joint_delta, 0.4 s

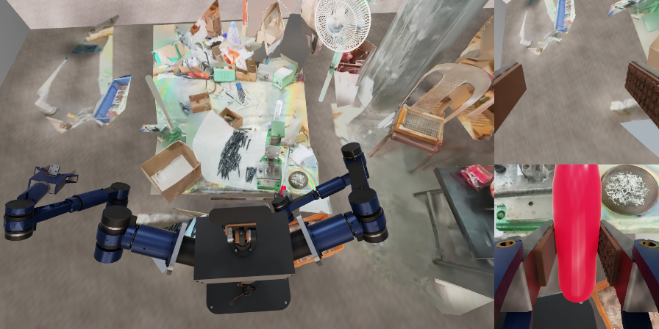R joints -39 72 -114 10 98 122, 305 -221 132, 64 -10 -76, -19 -98 -3, 29. L joints 43 72 136 6 -141 -84, 301 712 552, 70 26 -66, -10 -89 -45, 74. Camera -186 -16 1457, 46 -1 -89, -5 -100 -1

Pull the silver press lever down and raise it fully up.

R455521534428507494493 L385533516620536577500
